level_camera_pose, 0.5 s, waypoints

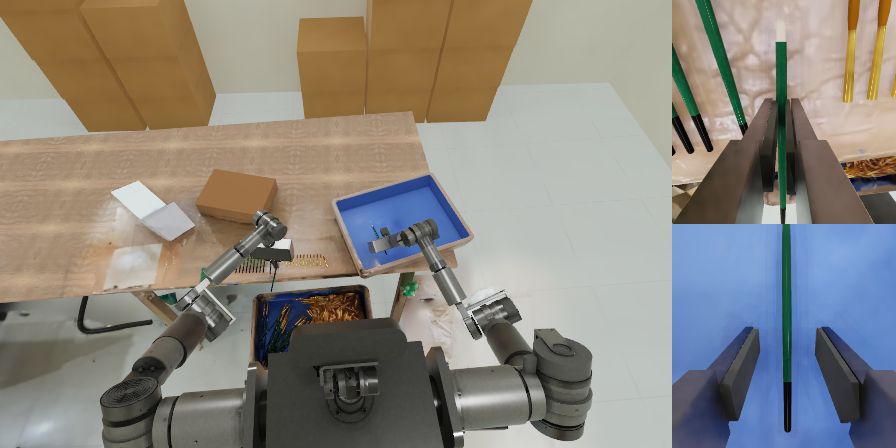R 146 1232 767, -17 86 48, 95 0 33, 31. L -259 1238 682, 0 100 0, 99 0 -10, 4. Camera 1256, -2 82 57, 100 3 0
R537808442483586548595500533031 L435809420500600500599500490004

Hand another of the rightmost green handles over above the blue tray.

R531790438483587547595502531029 L455796427521598503597479508000
